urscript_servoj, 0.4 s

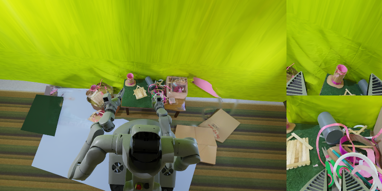R joints -65 3 -14 -119 -5 -53 -2, 552 -89 52, 78 13 -62, 16 -99 0, 25. L joints 88 30 -18 -167 -79 37 57, 447 237 337, 92 1 -39, 14 -94 30, 119. Camera -156 17 1366, 49 1 -87, 5 -100 2
servoj([-1.1354, 0.0591, -0.2364, -2.0777, -0.0919, -0.9225, -0.0337]) # right
rq_move(201) # right
servoj([1.5402, 0.5155, -0.3151, -2.9131, -1.3757, 0.6481, 0.9862]) # left
rq_move(2) # left

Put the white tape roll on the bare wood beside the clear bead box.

servoj([-1.0951, 0.0674, -0.2262, -2.0093, -0.0833, -0.8978, -0.0285]) # right
rq_move(255) # right
